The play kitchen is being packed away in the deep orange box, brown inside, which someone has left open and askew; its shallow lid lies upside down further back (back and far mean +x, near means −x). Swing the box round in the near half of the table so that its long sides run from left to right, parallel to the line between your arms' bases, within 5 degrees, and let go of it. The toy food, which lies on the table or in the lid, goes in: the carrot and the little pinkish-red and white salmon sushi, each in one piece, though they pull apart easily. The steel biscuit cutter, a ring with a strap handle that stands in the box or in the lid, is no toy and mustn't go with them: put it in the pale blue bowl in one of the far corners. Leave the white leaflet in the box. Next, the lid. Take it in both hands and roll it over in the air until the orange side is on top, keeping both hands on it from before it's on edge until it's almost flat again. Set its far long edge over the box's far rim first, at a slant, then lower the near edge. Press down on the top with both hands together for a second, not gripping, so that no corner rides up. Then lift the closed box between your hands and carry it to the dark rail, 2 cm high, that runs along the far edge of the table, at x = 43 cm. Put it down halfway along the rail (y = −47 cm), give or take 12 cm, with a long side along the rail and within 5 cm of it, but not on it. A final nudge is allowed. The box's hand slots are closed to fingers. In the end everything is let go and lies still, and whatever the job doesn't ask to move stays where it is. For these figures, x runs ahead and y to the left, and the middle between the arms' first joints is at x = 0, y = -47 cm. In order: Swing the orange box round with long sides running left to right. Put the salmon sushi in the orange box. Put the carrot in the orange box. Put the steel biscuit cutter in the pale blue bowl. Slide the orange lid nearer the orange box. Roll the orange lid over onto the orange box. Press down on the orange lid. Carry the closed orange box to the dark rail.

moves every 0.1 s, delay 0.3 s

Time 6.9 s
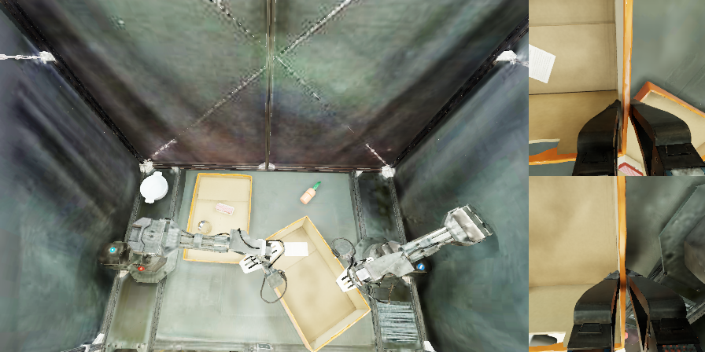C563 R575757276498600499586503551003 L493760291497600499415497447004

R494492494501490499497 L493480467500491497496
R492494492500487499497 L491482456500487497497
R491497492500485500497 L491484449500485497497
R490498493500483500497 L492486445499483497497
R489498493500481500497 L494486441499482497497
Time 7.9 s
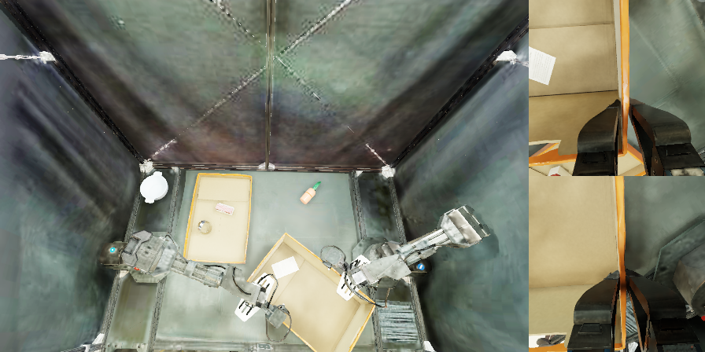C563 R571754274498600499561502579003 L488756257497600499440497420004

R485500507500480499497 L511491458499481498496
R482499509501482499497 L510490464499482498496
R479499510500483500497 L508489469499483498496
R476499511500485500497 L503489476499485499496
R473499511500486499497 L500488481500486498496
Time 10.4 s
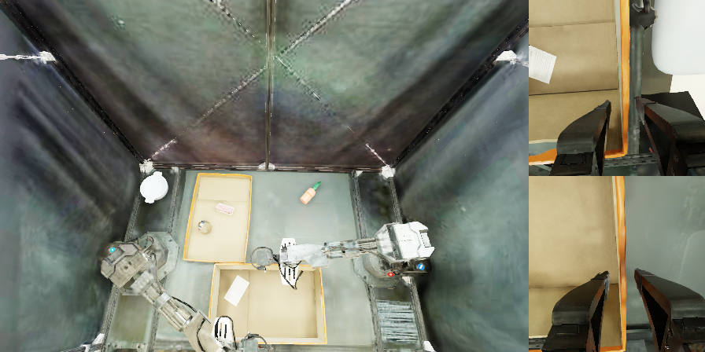C563 R519758287501600498503502600027 L463760224498600499499499400027

R498499500 L500490501
R498489500 L500480501
R498479500 L500468500
R499466502500508500500 L500452510498502498532
R499457505500516501500 L501441520498503497532
R504458519501527502533 L500450544498504497520
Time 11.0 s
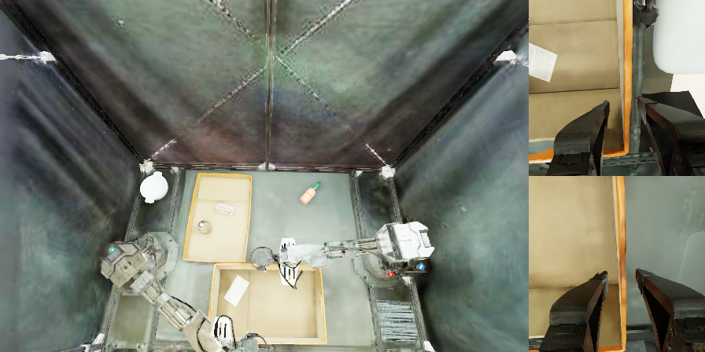C563 R519757287501600498502502600029 L462759225497600499499499400029

R510464532501534503533 L500464565498503497500
R515477545501538503520 L497480580499503498500
R518487552501539503500 L495489583499503498500
R522500556500539501500 L493494582500503498500
R523506558500538500500 L493495581499503498500
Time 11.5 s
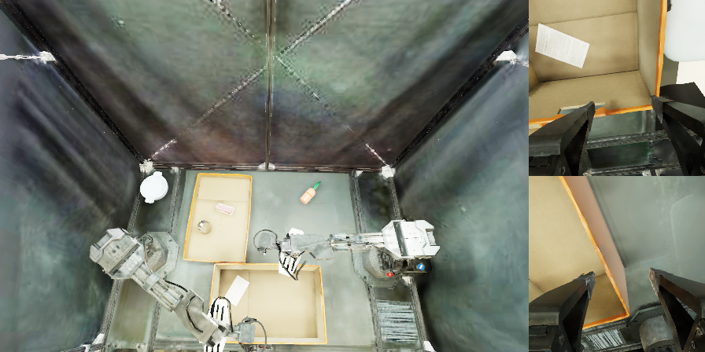C563 R522744295501600499537501593059 L461744241497600498492498400061

R525511560500538500500 L493497581500503499500
R526514561501539500500 L493497581500503499500
R525515559501539501500 L492499580500503499500
R524516558501538501500 L492502580500503499500
R524517556501538500500 L493508579500503499500
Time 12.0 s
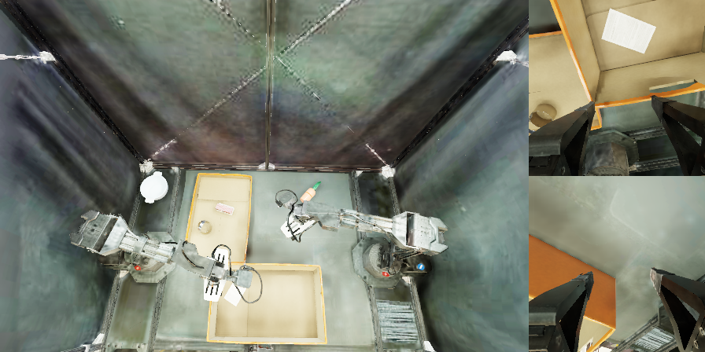C563 R532746320500600499584501554061 L458742277499600498485497401061

R523519556500539500500 L493513578500503500500
R524522555500538499500 L493521576500503500500
R524523554499537499500 L493528574500503500500
R524523556499534499500 L493532570500503500500
R523523559500532499500 L493532567500502501500
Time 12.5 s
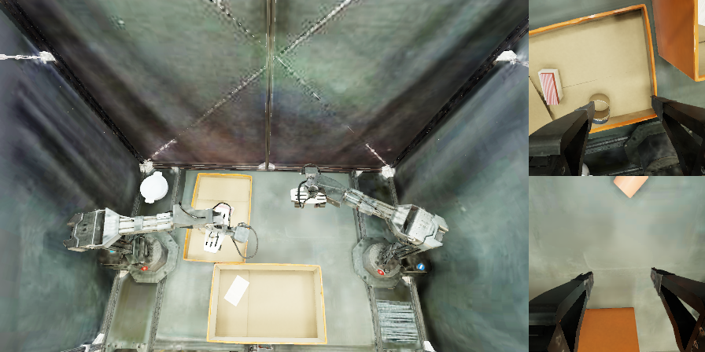C563 R542753346498600500600502494061 L455745312500600498477498403061

R516518548501529500500 L494530557500502501500
R510514534501527500500 L496526549
R503508518501518500500 L499520534500502499500
R500505509501512500500 L501515524
R499503504501506500500 L502507513
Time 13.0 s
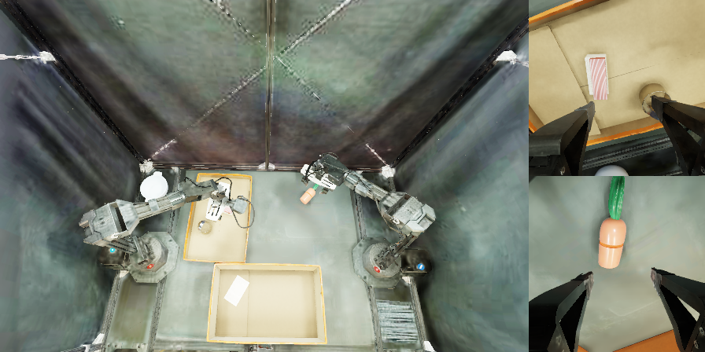C563 R553763367500600500583500444061 L452759341499600498473498404061

R498500503 L503501506
R499500502 L502499503
L502498502
L502497502
L502497502
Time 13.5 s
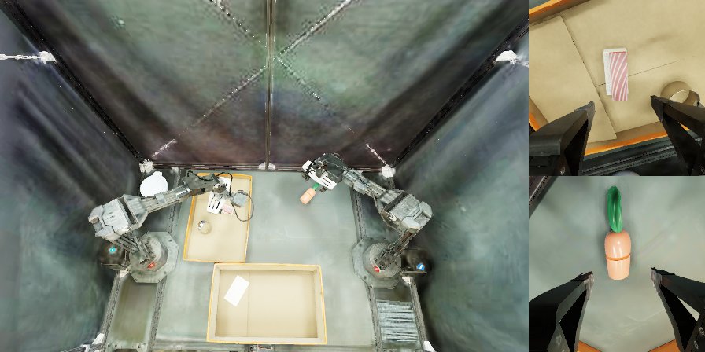C563 R553765370499600501574501433061 L451764348499600498471498404061

L502497502
L502497502
L502497502
L502497502
L502497502
L502498502
L502498502
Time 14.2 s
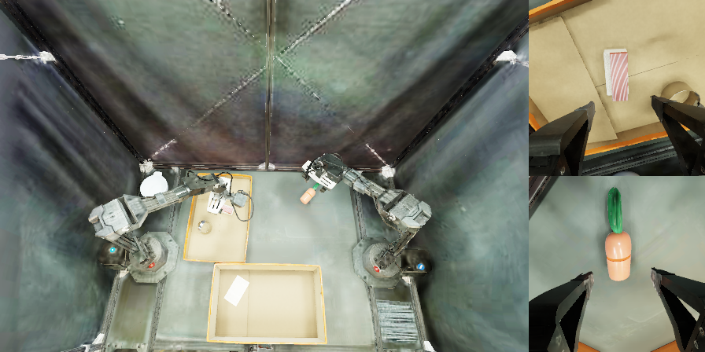C563 R553765370499600501574501433061 L451764348499600498471498404061

L502498502
L501498503
L501498502
L502498502
L502498502
L502498502
L501498502
L501498502
L502498502
L502498502
L501498502
L501498502
L502505502500501500500
L501512502
L501525503
L499536502
L498541501
L497541501500501500500
L496533501
L497526501
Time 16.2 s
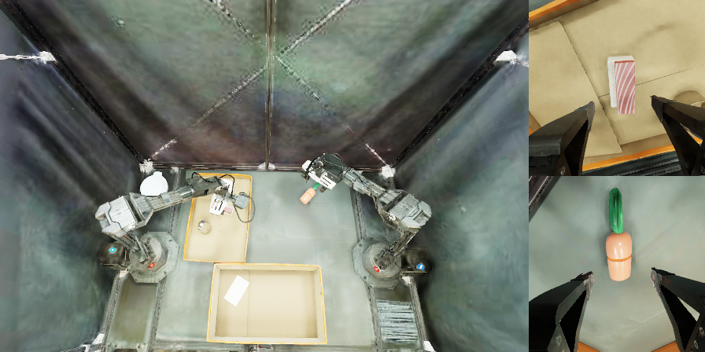C563 R553765371499600501574501433061 L452773349500600499470499405061

L496519501
L496513500
L496507499499500501465
L496505499499500501465
L496503499499500501478
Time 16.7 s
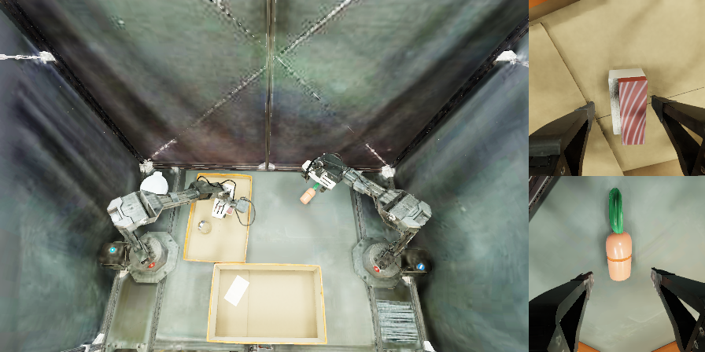C563 R553765371499600501574501433061 L452785350501600499469500405061

L497502500500500501492
L497502500500499501492
L496502499499499501492
L496502499
L496503500
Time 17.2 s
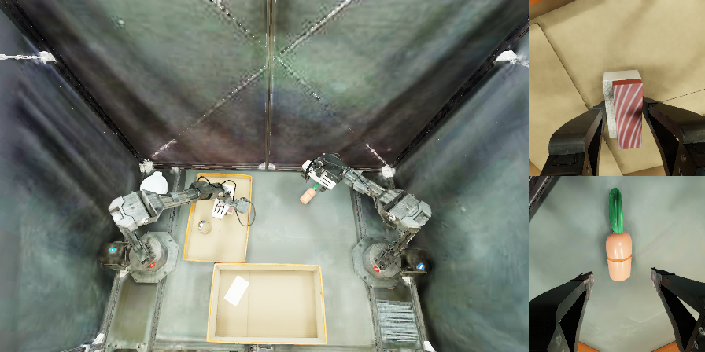C563 R553765371499600501574501433061 L452786350500600499468499405034

L497502500
L497502500
L497495500
L497487500
L497475500
L500462503
L503460504
L503464504
L502473503
L502479503
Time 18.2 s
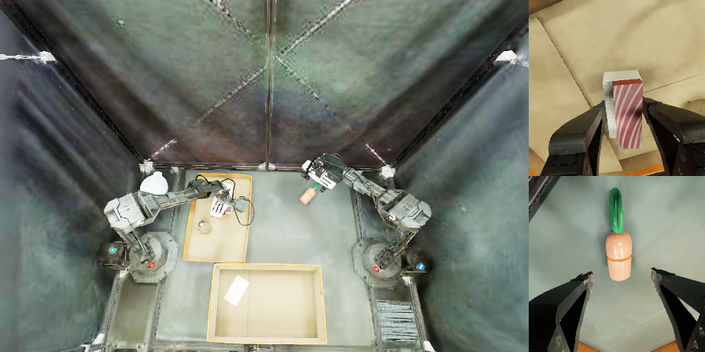C563 R553765371499600501574501433061 L451779349498600497468496405034

L502486503
L502489503
L502491503
L502492504
L502492504502500498490
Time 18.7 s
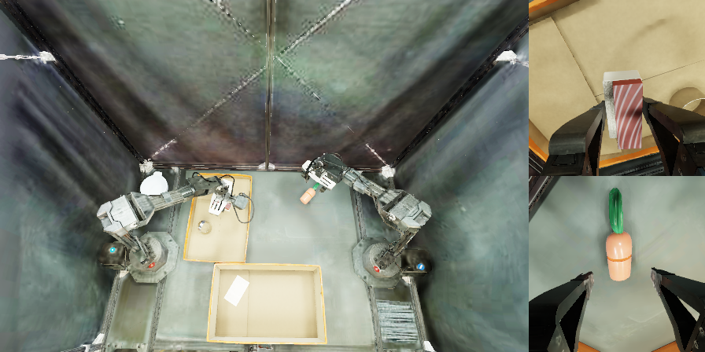C563 R553765371499600501574501433061 L451772349498600497468496405034

L503492503502500498490
L502492504
L502492503
L502492502
L502492503
L502492503
L502492503
L502492503
L502492503
L502492503
L502492503
L502492503
L502492503
L502495503
L501497502
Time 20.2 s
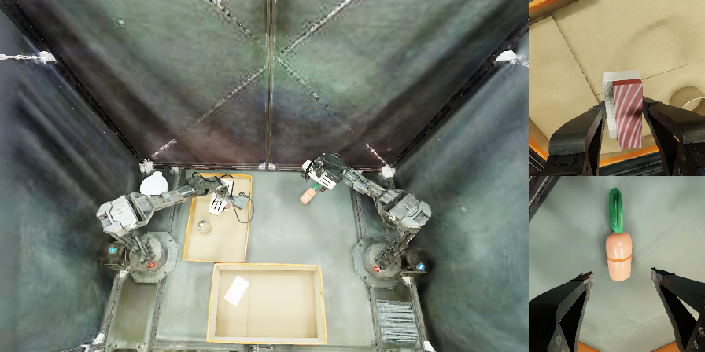C563 R553765371499600501574501433061 L451772349498600497468497405034

L501498501
hold
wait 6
R500507500 L501490497
R499514500 L503480493
R500528499 L511471474
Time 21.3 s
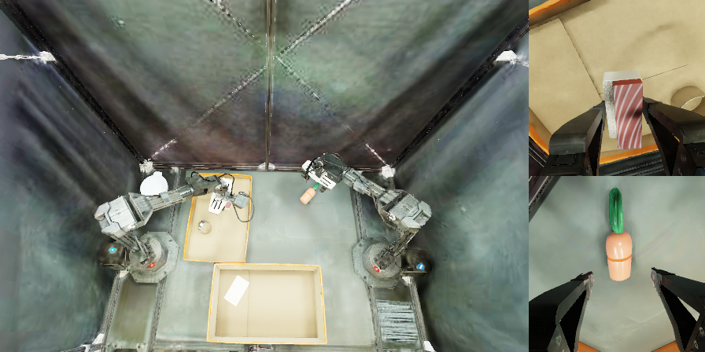C563 R553765371499600501574501433061 L452770350499600499468498405034

R501539496499501499500 L519466456
R501543496499502499500 L527465439500503500490
R501543495 L529465433500503500490
R502536496 L529465432
R502529496499501499500 L528465432
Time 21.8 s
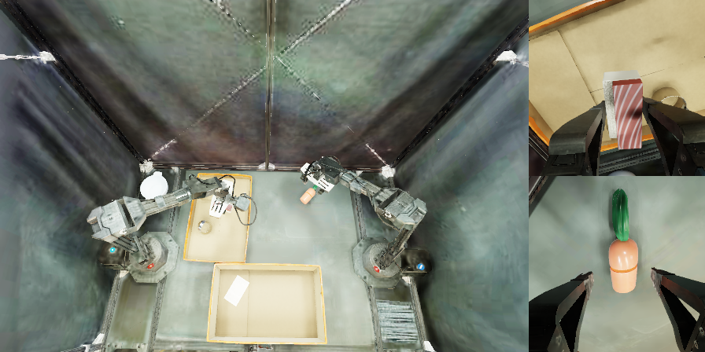C563 R552774371499600502573502432061 L455760341499600499470499405034

R502520496 L529469431500503500490
R502514496 L529473429500503500490
R502509495 L530483427
R503506495 L531492425500503502490
R503504496499501499467 L532499424500503502490
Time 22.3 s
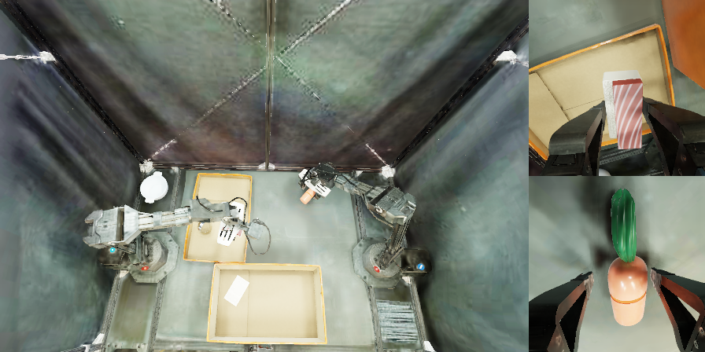C563 R552787371499600502572502431061 L469743311500600499468499405034

R503503496499501499467 L531503424500503502490
R503503496499500499479 L530510425
R503503496499500499489 L530516425
R503503496499500499489 L524539440
R503503496499500499489 L517558454
